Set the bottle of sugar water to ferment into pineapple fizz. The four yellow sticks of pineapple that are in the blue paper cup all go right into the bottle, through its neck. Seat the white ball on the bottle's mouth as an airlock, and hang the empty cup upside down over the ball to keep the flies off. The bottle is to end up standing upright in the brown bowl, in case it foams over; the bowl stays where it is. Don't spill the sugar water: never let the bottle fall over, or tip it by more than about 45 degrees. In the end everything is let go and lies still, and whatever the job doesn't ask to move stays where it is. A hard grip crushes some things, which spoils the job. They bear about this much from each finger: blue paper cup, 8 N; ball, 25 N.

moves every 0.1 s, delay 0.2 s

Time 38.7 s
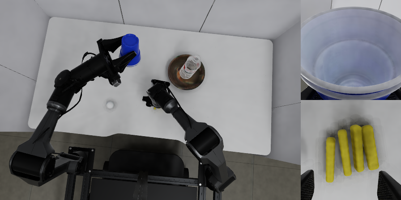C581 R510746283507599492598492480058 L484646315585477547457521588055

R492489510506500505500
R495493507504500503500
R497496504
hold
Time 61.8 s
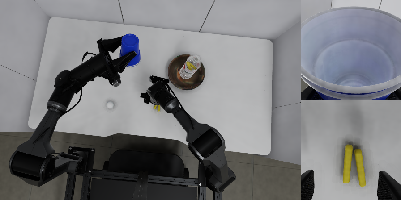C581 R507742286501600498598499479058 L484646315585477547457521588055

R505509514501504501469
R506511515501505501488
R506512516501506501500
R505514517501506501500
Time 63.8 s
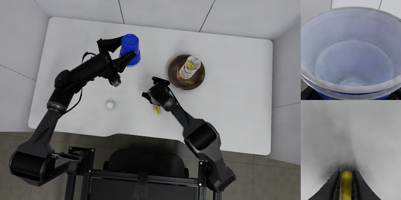C581 R508754288502600499596498472009 L484646315585477547457521588055

R500501499
R500501499
R502488499
R504475500
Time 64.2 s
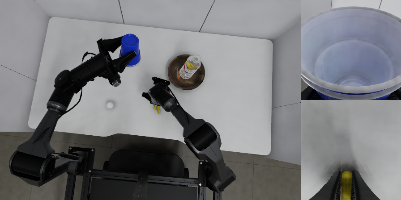C581 R508754288501600499596499472008 L484646315585477547457521588055

R506456513505497503500
R507441525510494506500
R511431540517492509500
R515426547521490510500
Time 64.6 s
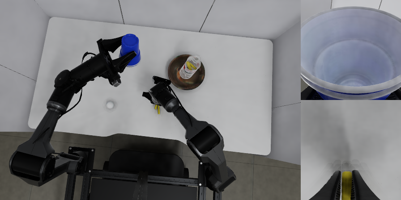C581 R508747289499600502596501474008 L484646315585477547457521588055

R522425545524489508500
R527425543525488507500
R534425538526488504500
R541427533527488501500
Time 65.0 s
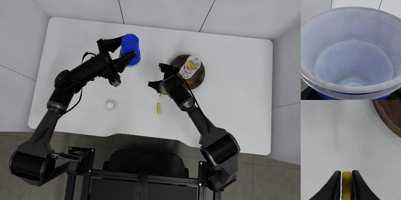C581 R513725302488597521598515485008 L484646315585477547457521588055

R548430524526488497500
R553434518526488494500
R558440509525488490500
R561445503525489487500
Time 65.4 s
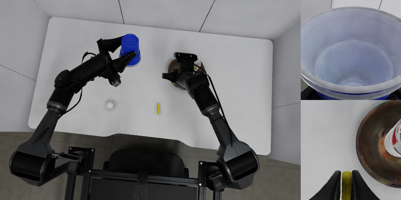C581 R526702311481588544598520503008 L484646315585477547457521588055

R551456499521491487500
R541465498517493488500
R524478500511495492500
R512487502506497495500
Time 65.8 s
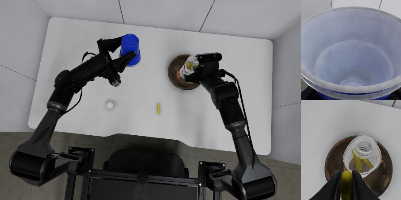C581 R544687312484577562598507518008 L484646315585477547457521588055

R506492503504499498500
R504493503503500499500
R504492503503500499500
R503491503503500499500
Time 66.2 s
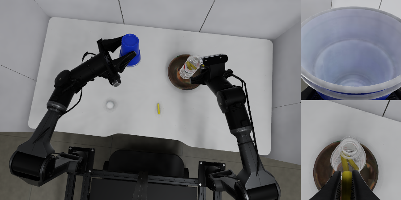C581 R548685311485575565598501521008 L484646315585477547457521588055

R502492502
R502493502
R501494502
R501496502
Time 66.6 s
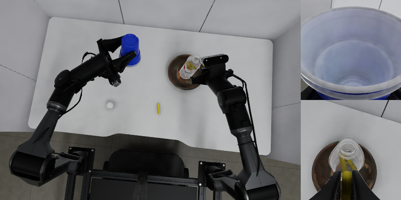C581 R549684311486574565598500521008 L484646315585477547457521588055

R500498501
hold
hold
hold
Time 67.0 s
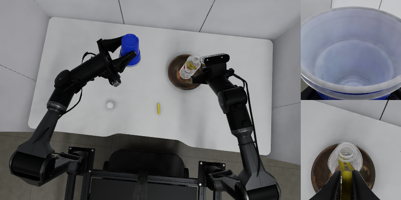C581 R549683312486573567598500521008 L484646315585477547457521588055

R496501513508500503500
R492503525516499505500
R490504531523499506500
R490506531525499506500
R492506526525500507500
R494504521525500507500
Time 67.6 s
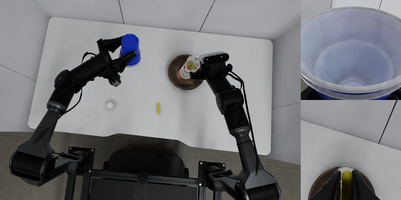C581 R547681319482558580597499522008 L484646315585477547457521588055

R496502514525501507500
R499499508525501506500
R503499500525502506500
R505499495525502506500
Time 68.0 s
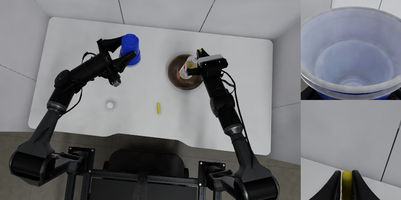C581 R545680326478529593597500523008 L484646315585477547457521588055

R504507494517501504500
R503515496509501502500
R502523498
R501529499
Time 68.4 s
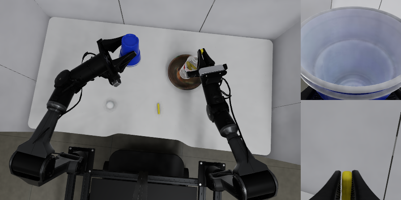C581 R545678325478503598598499522008 L484646315585477547457521588055

R501532500
R501533500
R501526499
R501518499
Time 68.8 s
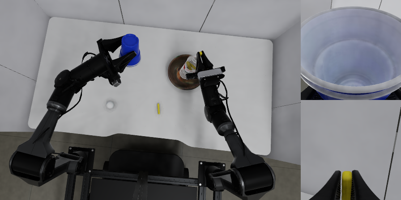C581 R546684325478500598598499522008 L484646315585477547457521588055

R501513499
R501511499
R501512499
R501512499
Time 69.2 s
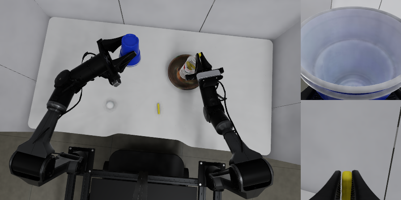C581 R545687325478500598598499522008 L484646315585477547457521588055

R501510499
R501506499
R501503500
hold
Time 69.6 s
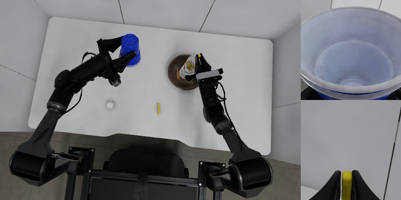C581 R546689325478502598598499522008 L484646315585477547457521588055

hold
hold
hold
R500500500500500500522
R500499500500500500522
